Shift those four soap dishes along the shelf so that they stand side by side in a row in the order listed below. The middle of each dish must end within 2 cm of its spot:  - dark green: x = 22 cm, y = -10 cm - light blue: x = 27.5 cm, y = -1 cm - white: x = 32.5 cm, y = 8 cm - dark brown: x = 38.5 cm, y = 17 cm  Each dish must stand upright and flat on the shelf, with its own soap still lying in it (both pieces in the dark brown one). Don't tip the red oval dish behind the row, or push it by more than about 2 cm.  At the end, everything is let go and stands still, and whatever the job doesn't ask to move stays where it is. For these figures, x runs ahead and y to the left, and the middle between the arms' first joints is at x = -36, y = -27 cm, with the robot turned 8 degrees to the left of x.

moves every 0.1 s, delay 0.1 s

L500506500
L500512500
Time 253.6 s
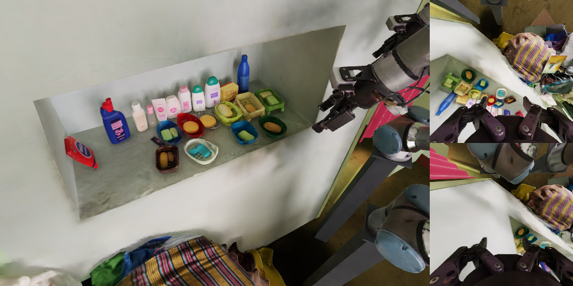C547 R648612452459588522451499413088 L572607368454586523456500410087

L496528505500499498500
L492542510499498497500
L482560522498495494490
L473574532497493491490
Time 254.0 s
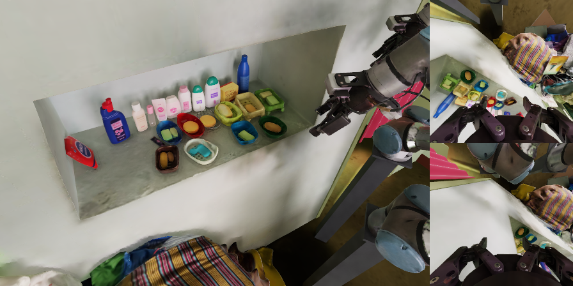C547 R648612452459588522451499413088 L571613369455586522457500410087

L463587545496491487480
L455596555496489484480
L448601564495487481477
L444604570495486480479
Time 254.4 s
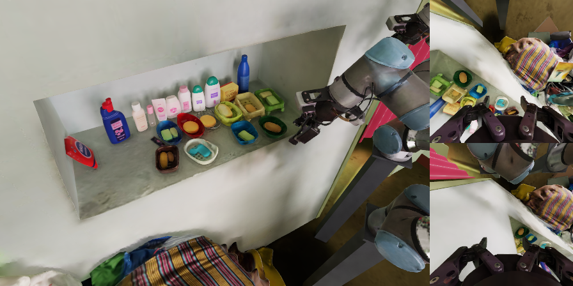C547 R648612452459588522451499413088 L562632379462591517463502407073

L440601573494485479475
L438596576494485478478
L439585574494485478477
L441576572494485479479
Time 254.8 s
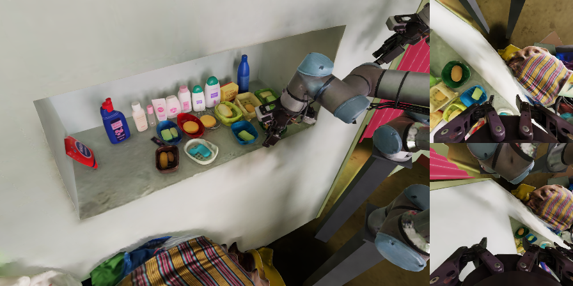C547 R648612452459588522451499413088 L548656397477597509475503403051

L447557565495487481481
L452541559495488483484
L462526547496490486488
L470515537497492489490
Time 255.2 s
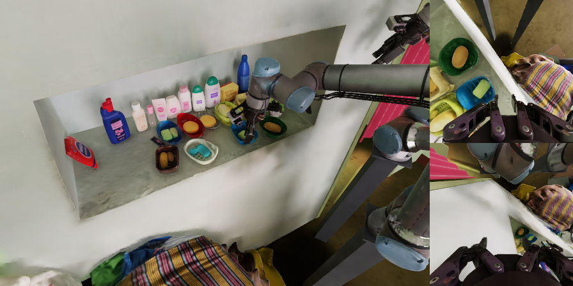C547 R648612452459588522451499413088 L535671413493600502486501401032

L480508524498495493500
L488504514499497496500
L493502507
L497501503
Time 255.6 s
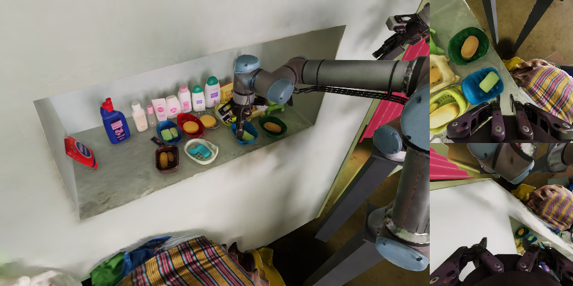C547 R648612452459588522451499413088 L530673420500600500491500400025

L498501501
L499500501
hold
hold
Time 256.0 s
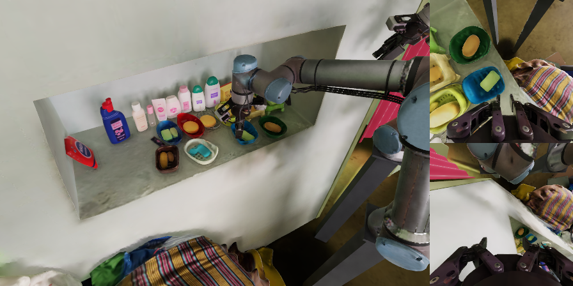C547 R648612452459588522451499413088 L529674420500600500492500400025

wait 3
L505501499
L509502499
L516510499
L522516499500499500500
L521524499
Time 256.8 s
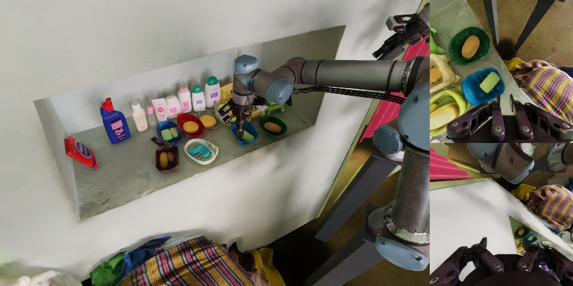C547 R648612452459588522451499413088 L531675420500600500492500400025

L518530499
L512529499
L508526500
L505519500500500500474
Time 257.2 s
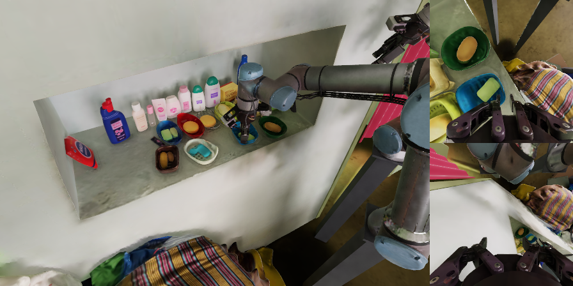C547 R648612452459588522451499413088 L535681420500600500493500400025

L503513500500500500474
L502507500500500500474
L501504500
L501496499500500500486
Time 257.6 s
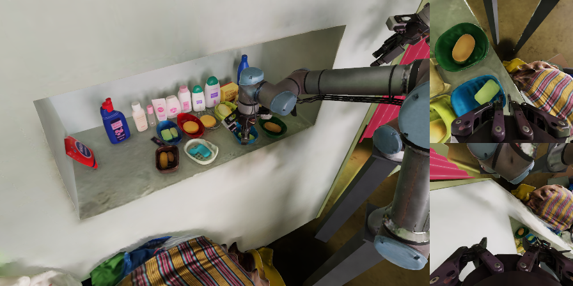C547 R648612452459588522451499413088 L536684420500600500493500400009

L502490499
L502479497
L502469496
L502465497
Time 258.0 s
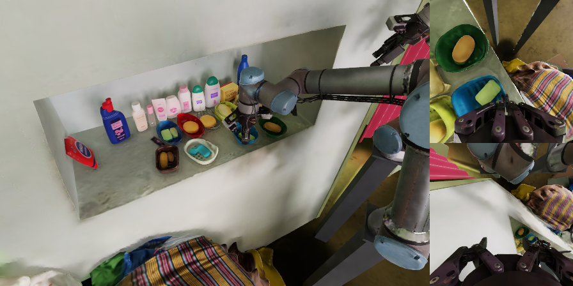C547 R648612452459588522451499413088 L536684420501600499493500400004

L501466497
L501475497
L500483498
L500489499
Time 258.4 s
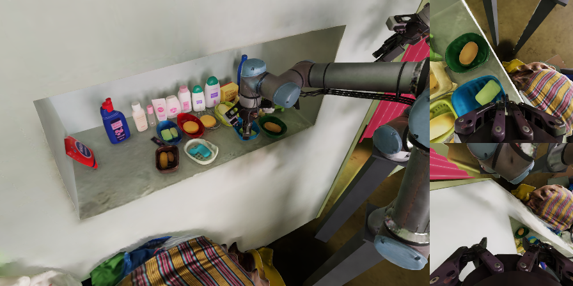C547 R648612452459588522451499413088 L537676419501600500493500400004

L500493499
L500495500
L500496500
L500497500
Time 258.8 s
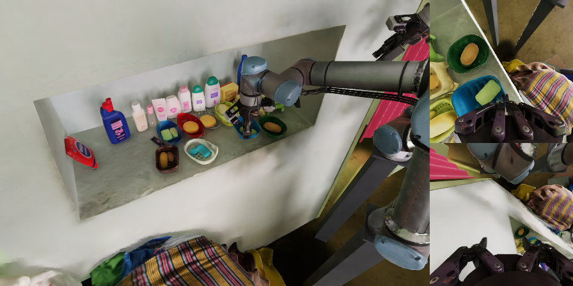C547 R648612452459588522451499413088 L537674419501600500493500400004

hold
hold
hold
hold
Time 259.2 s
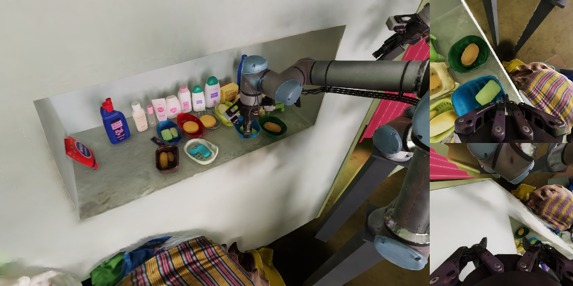C547 R648612452459588522451499413088 L537673419500600500493500400004

hold
L496501498
L491501496500499500496
L483501492500498500496
L475502489500497500496
L469503486500496500496
L465504485500496500496
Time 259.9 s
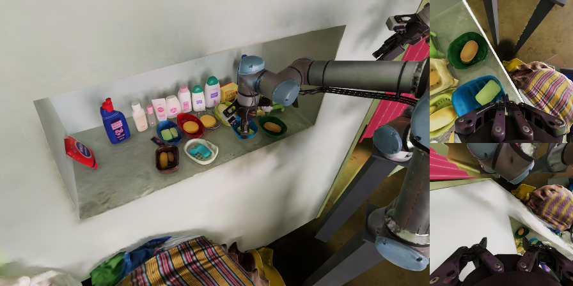C547 R648612452459588522451499413088 L533673417500600500494500400004

L468510486500496500496
L471515488500496500496
L480521492
L487525496
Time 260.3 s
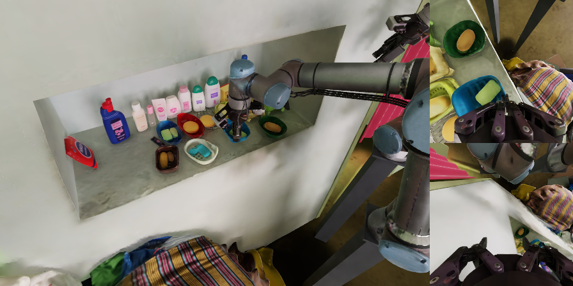C547 R648612452459588522451499413088 L526674414500600500497500400004

L493527499
L497529501
L499526501
L500522501
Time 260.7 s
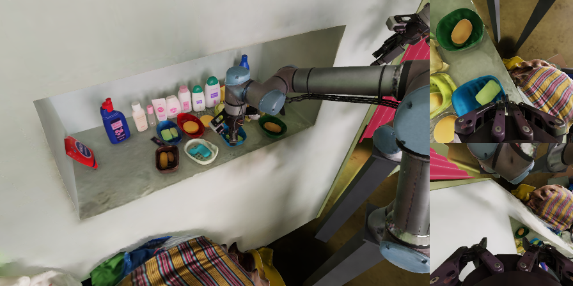C547 R648612452459588522451499413088 L523680413499600501499501400004

L501516501499500499518
L501511501499500499518
L501508500499500499518
L501505500499500499518
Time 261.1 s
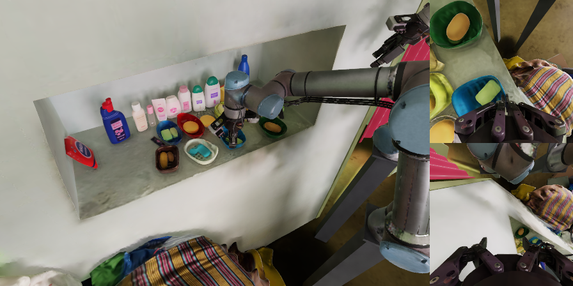C547 R648612452459588522451499413088 L523684414500600500499500400008

L501504500500500500509
L501503500
L501502500
L501502500
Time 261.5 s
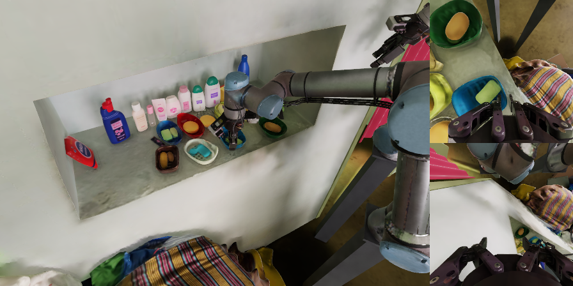C547 R648612452459588522451499413088 L523685414500600500499500400021

hold
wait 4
L500493500
L500486500
L504475501
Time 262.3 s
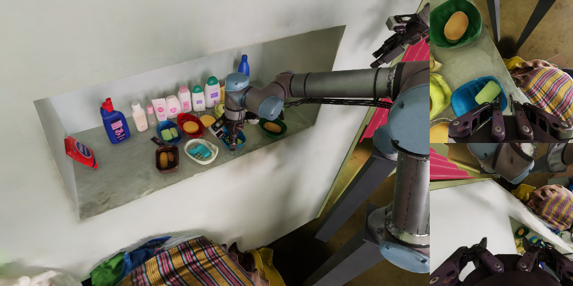C547 R648612452459588522451499413088 L523685414500600500499500400021

L507465503
L523468509500502500500
L537472513
L557481520500504500500
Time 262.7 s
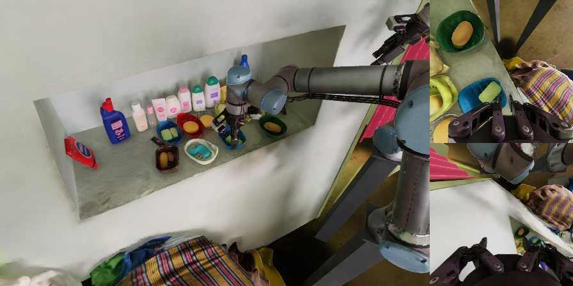C547 R648612452459588522451499413088 L526679414500600500499500400021

L573489524500505500500
L585494527500506500500
L591497530500507500500
L590499529500507500500
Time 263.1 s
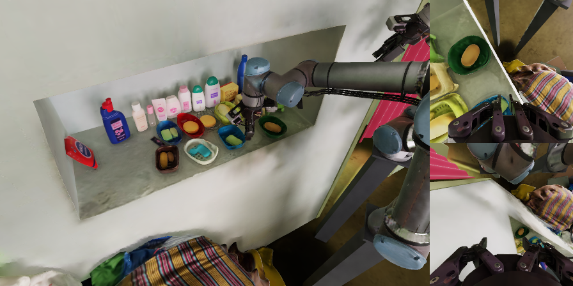C547 R648612452459588522451499413088 L542675420500600500495500400021

L587499528500506500500
L572500523500505500500
L558500518500504500500
L539500512
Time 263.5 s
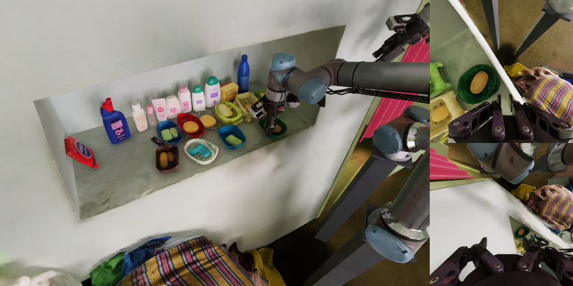C547 R648612452459588522451499413088 L560675426500600500490500401021

L523499507
L512499504
L506499502
L503499501
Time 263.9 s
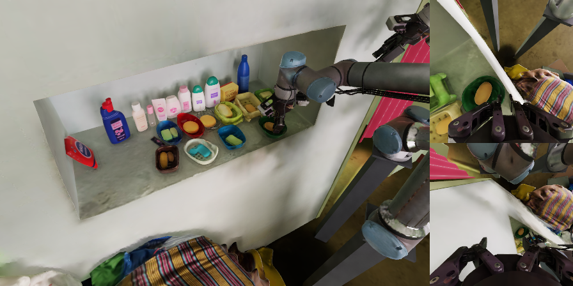C547 R648612452459588522451499413088 L569675429500600500488500401021

hold
hold
L500500500500500500505
hold
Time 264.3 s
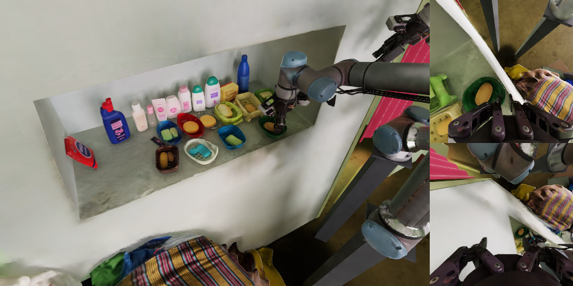C547 R648612452459588522451499413088 L570675429500600500488500401021

hold
L499506500500502500500
L499511500500504500500
L499520500500505500500
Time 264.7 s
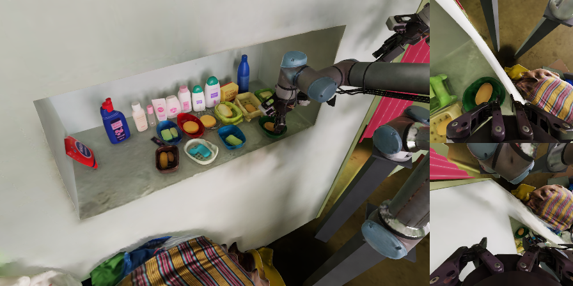C547 R648612452459588522451499413088 L570675429500600500487500401026

L499529500500504500500
L499530500500503500500
L499529500
L499522500500501500473
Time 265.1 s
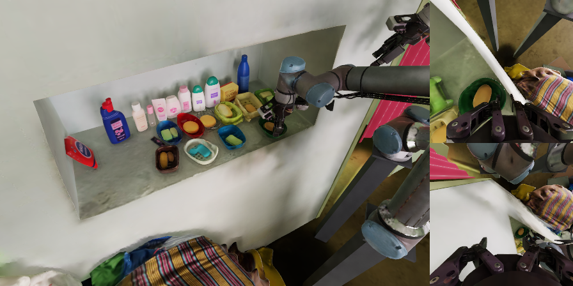C547 R648612452459588522451499413088 L570679429500600500484500401026

L499515500500501500473
L499509500500500500473
L499505500
L498498499500500500486
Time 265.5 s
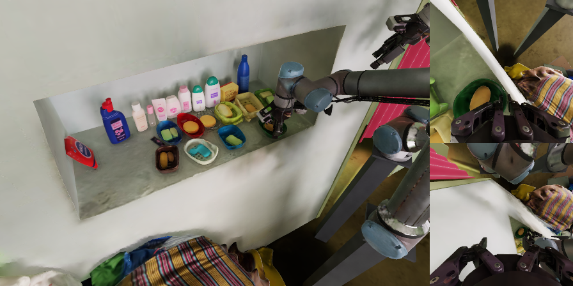C547 R648612452459588522451499413088 L570684429500600500483500401008

L497493498
L496489498
L494485498
L495486499
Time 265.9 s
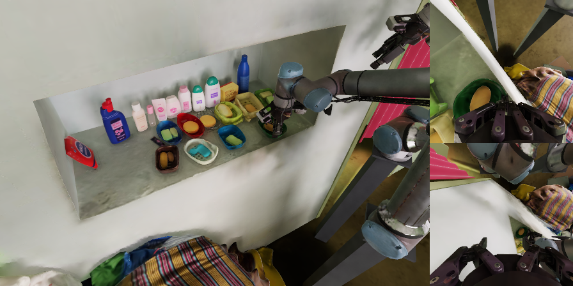C547 R648612452459588522451499413088 L569684429500600500483500401003

L496489499
L497493500
L498495500
L499497500
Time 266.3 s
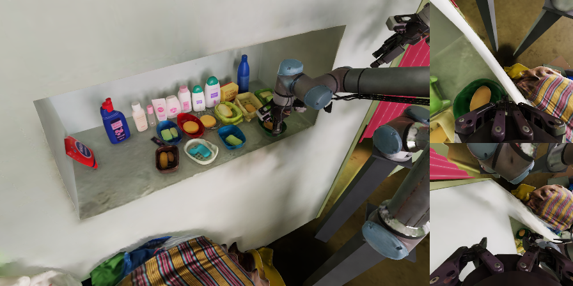C547 R648612452459588522451499413088 L569681429500600500483500401003

L499498500
hold
hold
hold
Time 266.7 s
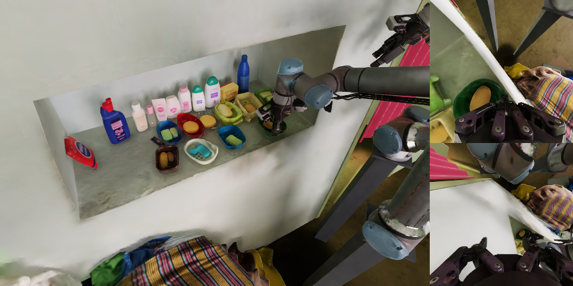C547 R648612452459588522451499413088 L568681429500600500483500401002

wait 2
L496500499
L491500497
L481500493
L473501490
L465502486
L460502484
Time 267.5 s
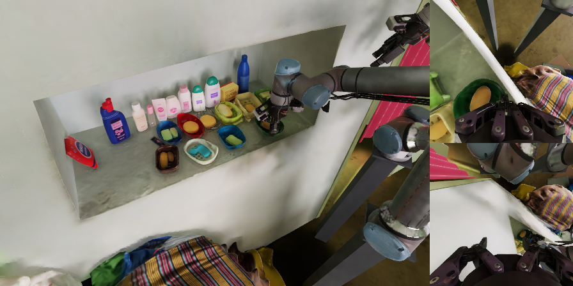C547 R648612452459588522451499413088 L564680427500600500483500401002

L460505485
L461507487
L469511491
L476513495
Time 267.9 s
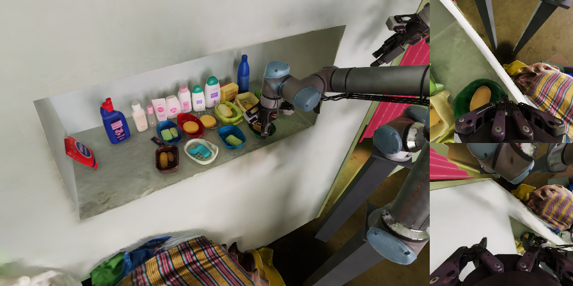C547 R648612452459588522451499413088 L556681424500600500483500401002

L484513498
L489513500
L494510501499500500519
L496507501499500500519
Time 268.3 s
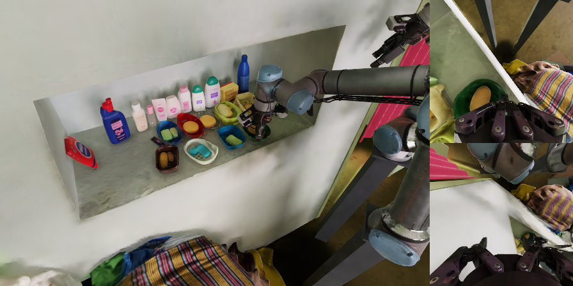C547 R648612452459588522451499413088 L550684423500600500483500401002

L498504501500500500519
L499503500500500500519
L500502500500500499509
L500502500
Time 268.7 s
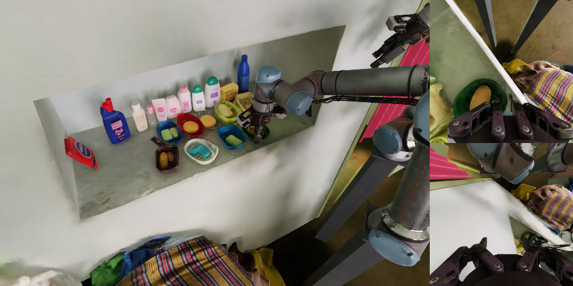C547 R648612452459588522451499413088 L549685423499600500483500401022

L500502500
hold
hold
hold
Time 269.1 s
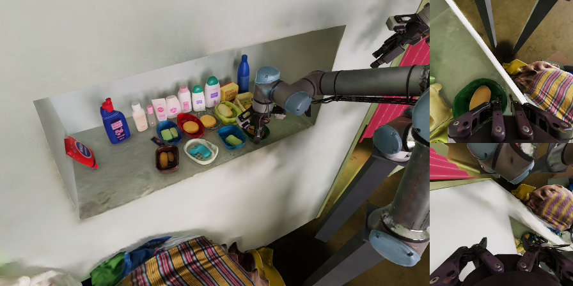C547 R648612452459588522451499413088 L549685423500600500483500401021

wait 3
L500493500
L500486500
L496476497500498501500
L491467495500496501500
L474470485500489501500
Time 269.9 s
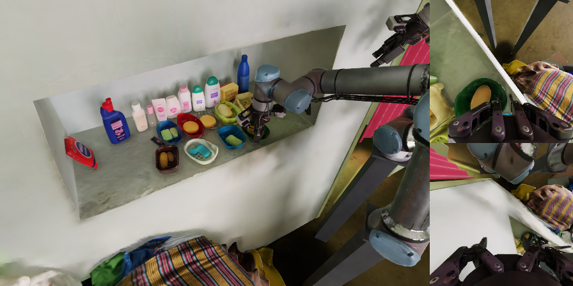C547 R648612452459588522451499413088 L549683423501600500483500401021

L458476477500482500500
L438484466500474500500
L424492457500468500500
L413496451500463500500
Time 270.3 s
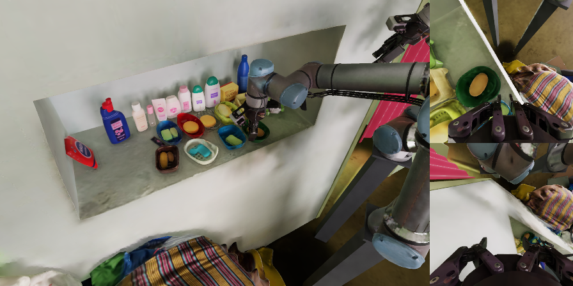C547 R648612452459588522451499413088 L540676418500600500496500400021

L406498447500461500500
L408499448500461500500
L411500449500463500500
L427500458500469500500
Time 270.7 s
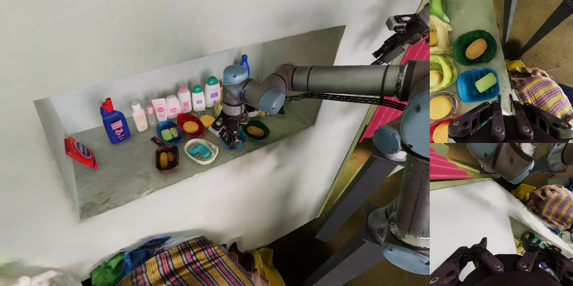C547 R648612452459588522451499413088 L521676408500600500524500403021

L441501466500475500500
L461501477500484500500
L477501486500490500500
L488501492500495500500
